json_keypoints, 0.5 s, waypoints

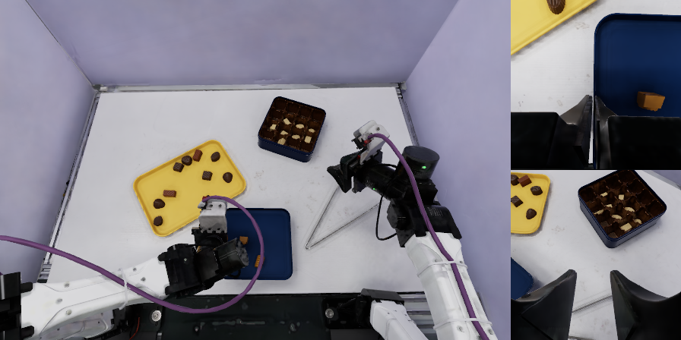R 325 -238 209, 74 54 -39, 59 -81 0, 39. L 177 58 75, 68 -5 -73, -2 -100 4, 2. Camera 25 -43 803, 44 1 -90, -1 -100 -1
{"right": {"points": [236.1, -303.3, 255.7, 308.0, -214.5, 208.8, 342.6, -261.7, 208.9]}, "left": {"points": [94.8, 63.4, 162.2, 176.5, 46.8, 75.2, 177.0, 68.8, 74.3]}}

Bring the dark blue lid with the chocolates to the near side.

{"right": {"points": [236.1, -303.3, 255.7, 308.1, -214.5, 208.9, 342.7, -261.8, 209.1]}, "left": {"points": [93.8, 58.3, 114.3, 178.5, 49.1, 29.2, 178.3, 69.1, 29.2]}}
